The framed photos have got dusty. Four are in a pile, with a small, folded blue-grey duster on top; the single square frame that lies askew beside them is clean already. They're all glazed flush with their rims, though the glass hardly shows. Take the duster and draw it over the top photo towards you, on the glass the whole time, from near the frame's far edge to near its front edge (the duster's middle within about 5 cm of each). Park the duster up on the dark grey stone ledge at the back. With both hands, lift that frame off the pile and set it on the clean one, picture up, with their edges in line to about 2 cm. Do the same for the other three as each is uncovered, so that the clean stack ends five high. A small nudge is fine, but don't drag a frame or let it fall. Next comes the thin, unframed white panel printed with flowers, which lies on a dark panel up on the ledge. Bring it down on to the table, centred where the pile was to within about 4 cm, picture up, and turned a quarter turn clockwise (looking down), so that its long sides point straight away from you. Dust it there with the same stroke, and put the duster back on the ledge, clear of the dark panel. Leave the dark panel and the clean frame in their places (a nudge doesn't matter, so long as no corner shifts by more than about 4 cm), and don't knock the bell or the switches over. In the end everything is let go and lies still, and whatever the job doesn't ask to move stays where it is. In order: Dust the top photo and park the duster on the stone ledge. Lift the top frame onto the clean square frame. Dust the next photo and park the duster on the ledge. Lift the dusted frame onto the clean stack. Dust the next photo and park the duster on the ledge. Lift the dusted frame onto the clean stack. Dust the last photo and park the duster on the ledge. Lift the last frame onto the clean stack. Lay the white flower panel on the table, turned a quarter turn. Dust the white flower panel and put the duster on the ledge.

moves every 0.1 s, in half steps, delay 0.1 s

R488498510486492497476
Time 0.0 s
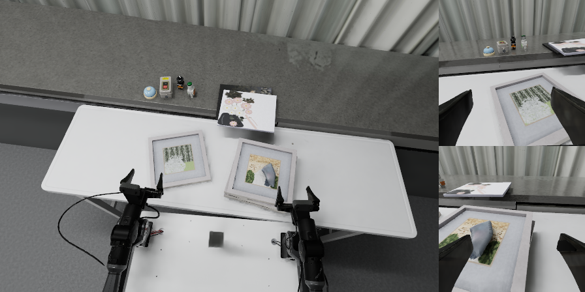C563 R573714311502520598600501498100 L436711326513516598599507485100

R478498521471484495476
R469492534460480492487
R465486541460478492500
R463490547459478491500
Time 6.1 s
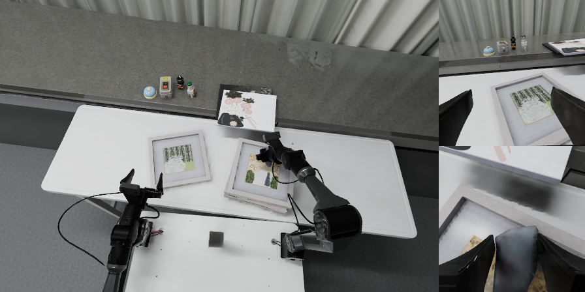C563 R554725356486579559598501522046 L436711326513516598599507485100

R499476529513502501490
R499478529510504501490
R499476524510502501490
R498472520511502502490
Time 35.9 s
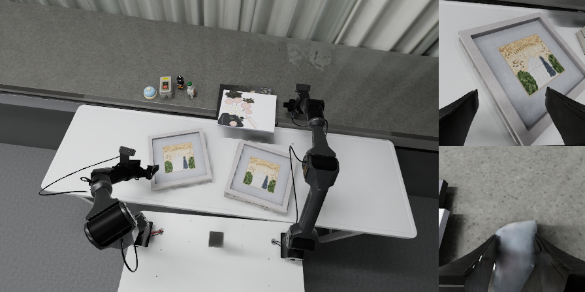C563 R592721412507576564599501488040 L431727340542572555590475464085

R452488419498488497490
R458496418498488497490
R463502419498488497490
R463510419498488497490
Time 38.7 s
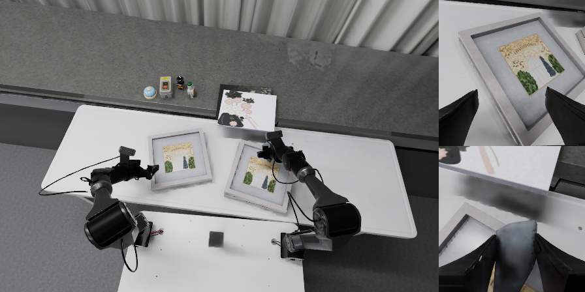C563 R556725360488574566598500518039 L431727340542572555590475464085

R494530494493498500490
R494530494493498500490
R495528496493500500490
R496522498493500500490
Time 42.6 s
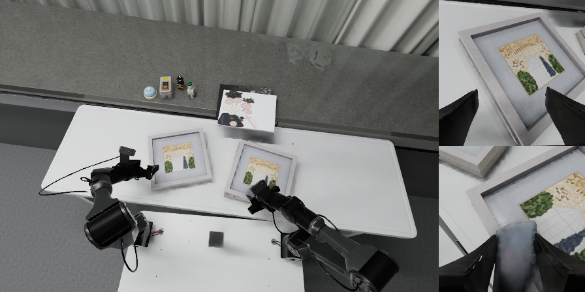C563 R536731311460577550579500562039 L431727340542572555590475464085

R516466540497512495490
R520476551497514495490
R527486561496516493490
R529482576496520493490
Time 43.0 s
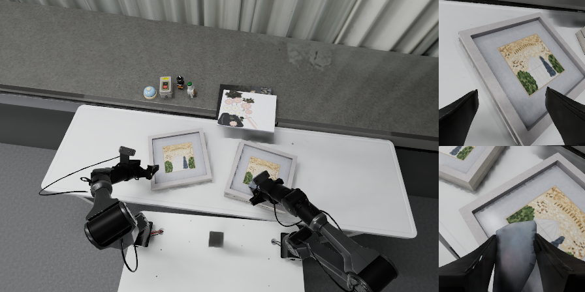C563 R539723318465577554583499556039 L431727340542572555590475464085

R522486562497516495490
R525486562495516496490
R530484566495516496490
R536480576497518495490
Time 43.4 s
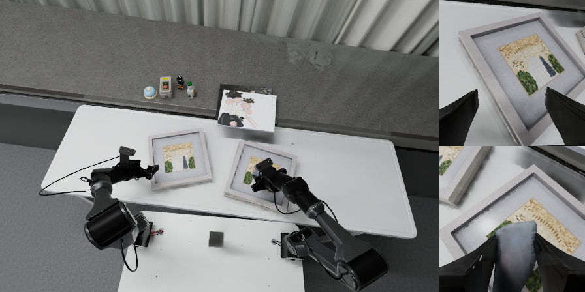C563 R543719329472577557588497548039 L431727340542572555590475464085

R527486561498516497490
R530486562497516499490
R535486567497516499490
R542482578497518499490
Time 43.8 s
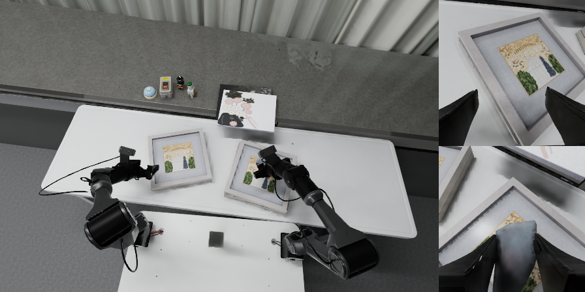C563 R547716339478577560592496540039 L431727340542572555590475464085

R532486562497514499490
R531486561497514499490
R534484566497514499490
R543480575500516500490
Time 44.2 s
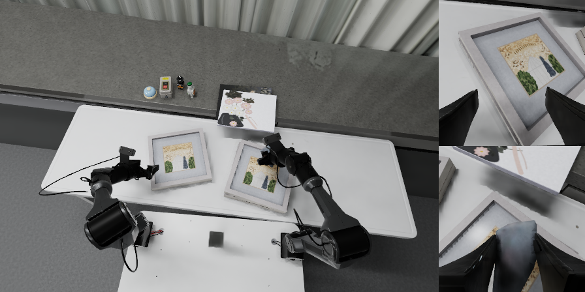C563 R552713350483577561594495533039 L431727340542572555590475464085

R536484560500514500490
R538486561500514500490
R542484566500514500490
R548480576501516502490
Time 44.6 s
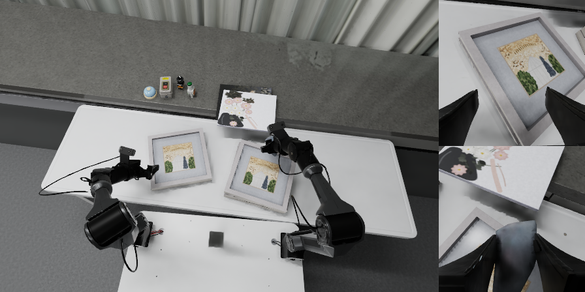C563 R558711361487577562597495525039 L431727340542572555590475464085

R540482560501514502490
R541482557501512502490
R544482562501514502490
R549478571504516502490
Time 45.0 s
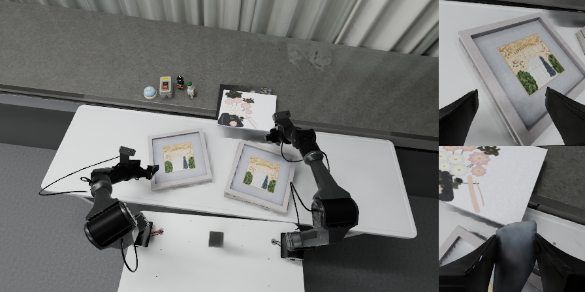C563 R564710372492577563598496518039 L431727340542572555590475464085

R551478574504516502490
R554478575504516502490
R556478574506516501490
R558478572507516503490
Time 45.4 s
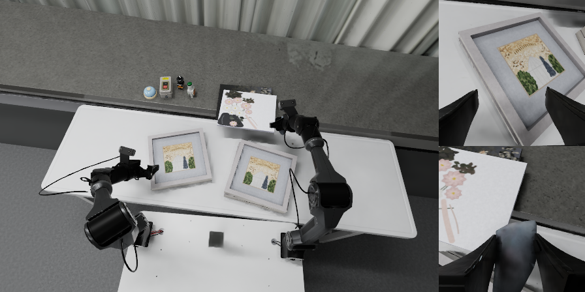C563 R571710384496577563599497510039 L431727340542572555590475464085

R558476572507516503490
R558474570508516502490
R558474570508516502490
R560474569510516501490
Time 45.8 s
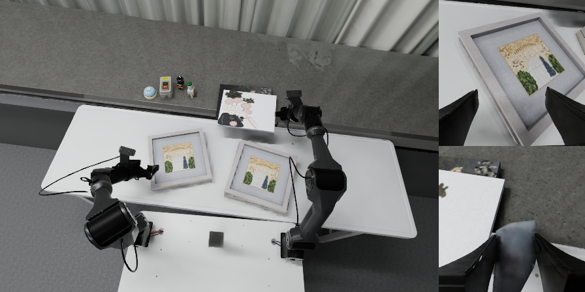C563 R579711397500577564600498502039 L431727340542572555590475464085

R560472566510516501490
R562474565511516502490
R561474563511516502490
R561472559513516501490
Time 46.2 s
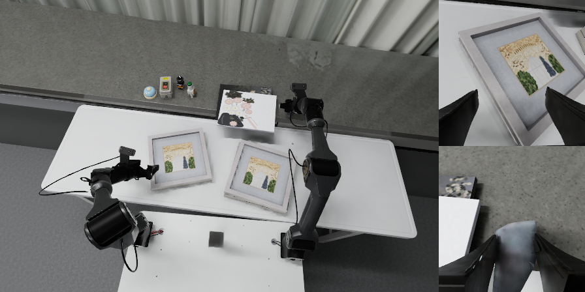C563 R586715408504576565600499495039 L431727340542572555590475464085

R546478542512512500490
R533484526512508500490
R520480513511506498532
R516470511513504499532
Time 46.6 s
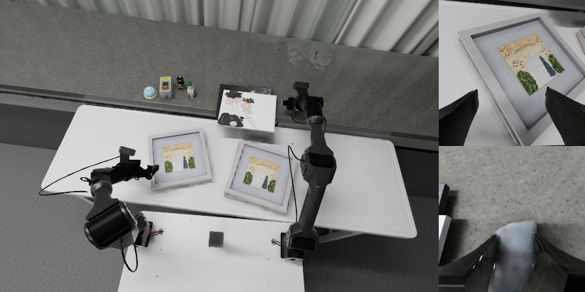C563 R592723416507577564599501489041 L431727340542572555590475464085

R514456508515502498527
R512450504515502498507
R512444500512502497500
R511438498512502497500
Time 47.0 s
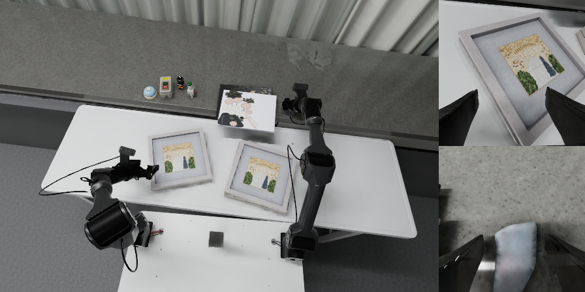C563 R593726418507576564599501488070 L431727340542572555590475464085

R509420492511502498500
R509404485511502498500
R500396460510498501500
R493388436509494504500
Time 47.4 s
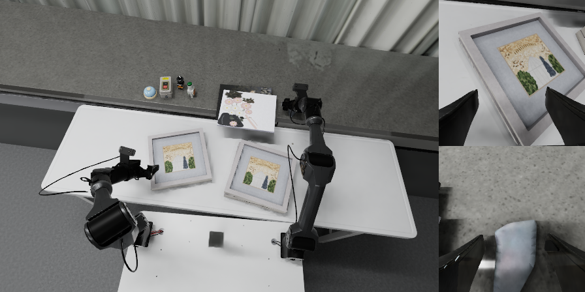C563 R593725416507577563599501488070 L431727340542572555590475464085

R488404418506490506500 L527500502498506501500
R485426413504488507500 L554500504497512502500
R484446411503486508500 L570500506495516503500
R484458411504488507516 L576498504496516505500
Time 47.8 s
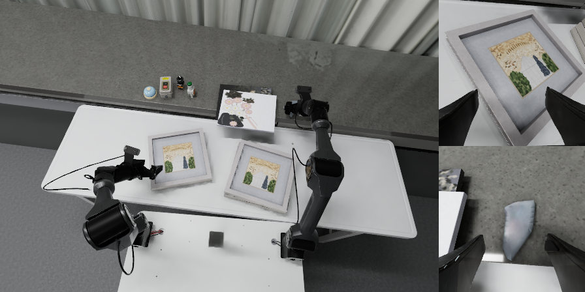C563 R590718404501579561600504493070 L437728340546573551587474459085

R485464413504488507516 L577496506498518504500
R486468414504488507508 L578492508499518506500
R486474414503488508500 L579488509502518506500
R486480414503490508500 L580488511502516506500
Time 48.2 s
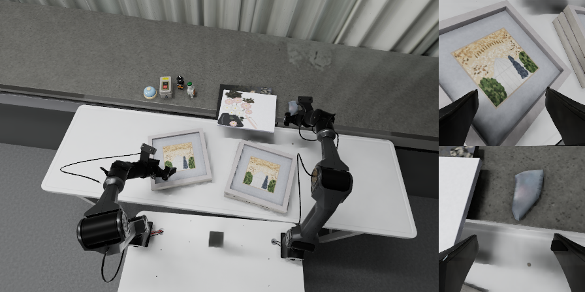C563 R587718390493581558600508501085 L451728339551575542582472450085

R486486414501490509500 L577490510503516508500
R486490414501490509500 L577490510503516508500
R487496411499490510500 L577490513504516507500
R487500411499490510500 L577488513505516508500
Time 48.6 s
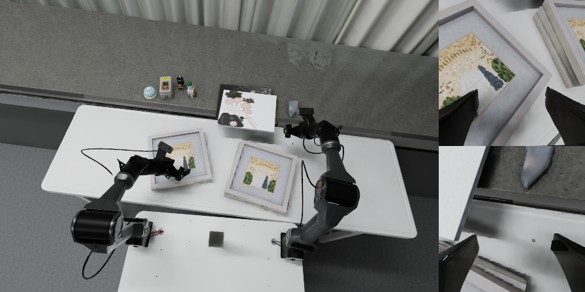C563 R585719375487582556599511507085 L466727338555576533575471441085

R484502411499490510500 L580486514507516507500
R484506411499490510500 L580486514509514506500
R481508410498488511500 L580486514510514505500
R478512410497488514500 L581486513512514504500
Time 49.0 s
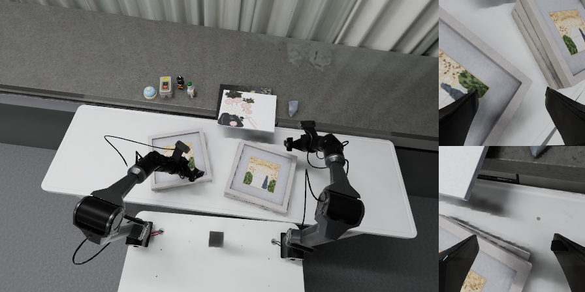C563 R584721362482582554598513512085 L481728336558578523568470433085

R475514407497488514500 L582484514514512503500
R472516407495488515500 L583484516514512503500
R468516404495486515500 L585484515515512502500
R465516406495486518500 L585484515515512502500
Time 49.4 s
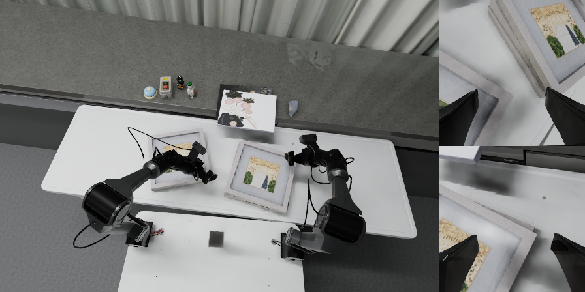C563 R583723350479582553598515516085 L493729334558579517563469428085

R461518404496484519500 L588482516516512499500
R457518406496484519500 L586484517516510499500
R454518408496484519500 L582484517518510498500
R452516417496486519500 L576482519519508497500
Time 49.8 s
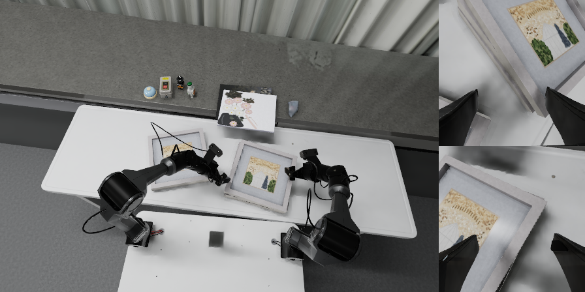C563 R582726335475582552596516521085 L506731332558581510557469424085

R454512434497488521500 L559478522518506495500
R453510444497490521500 L539470525520502494500
R454508453497490521500 L525464529522500493500
R453508456495490522500 L518462529522498493500
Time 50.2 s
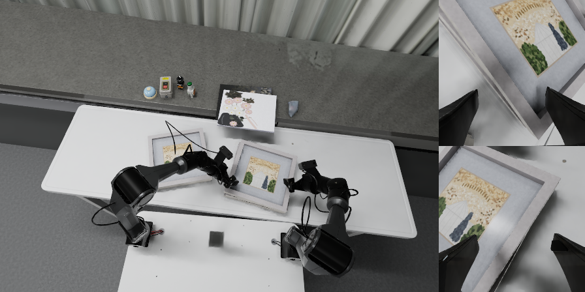C563 R580728325473582551595516525085 L515735330557582506553469421085

R457506461495490522500 L516460530521498492500
R457504466496492524500 L516460530521498492500
R457504470496492524500 L516460530521500492500
R457504473496492524500 L516460530521500492500
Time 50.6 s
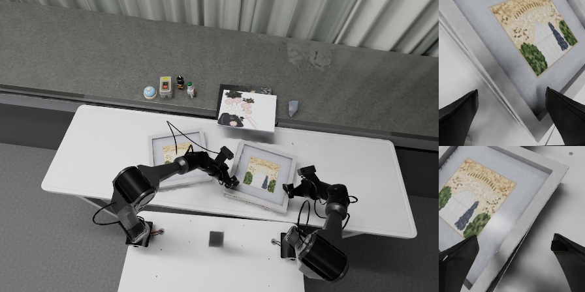C563 R578729319472582550595516528085 L516735330556583506553469421085

R457504473496492524500 L516458530521500492500
R457502473496492524500 L518458529521500492500
R457502477496494524500 L517458527521500492500
R459500483496494524500 L514458526521498492500
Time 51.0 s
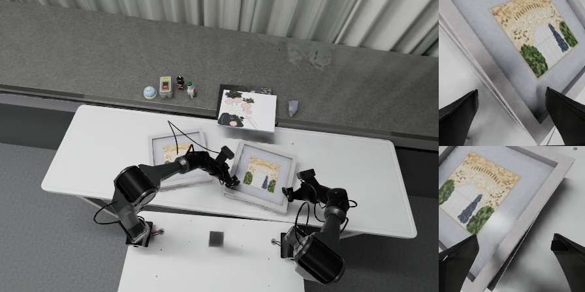C563 R577730317471581550594516529085 L517735330556582506553469421085

R459500488494494525500 L513458528521498492500
R460498490494494525500 L513458528521498492500
R461498491496494524500 L513458528521498492500
R461498491496494524500 L510462524519498493500
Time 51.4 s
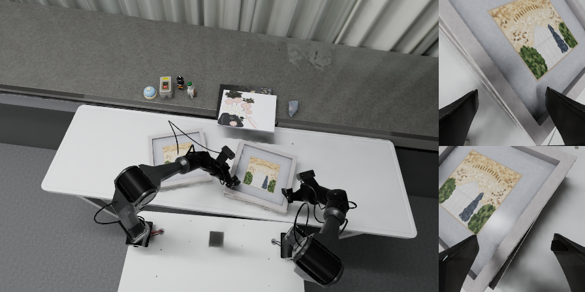C563 R577730316471581550594516529085 L517735331556582506553470421085

R463498490496494524500 L506470517513498494500
R468500490494494520500 L504482510508500497500
R474500493495496515500 L500492504
R482500495496498509500
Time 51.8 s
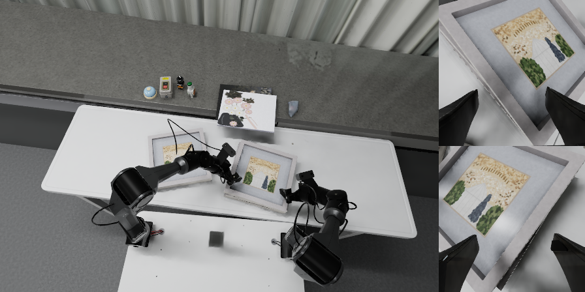C563 R574729315465580550593522530085 L519731333559580513552474419085

R489500498497498507500
R494500499
hold
hold
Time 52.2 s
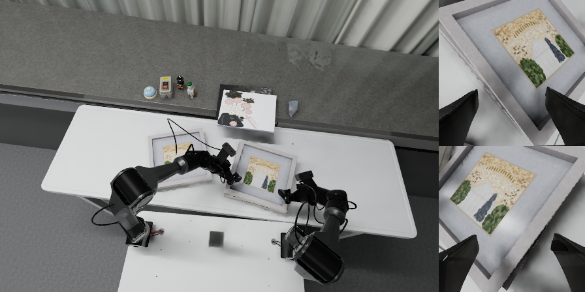C563 R573729315462579548592525531085 L519731334559580513552475418085

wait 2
R498512501 L502518499
R496528500 L505534497
R492534503 L508544495
R490534504 L510554489
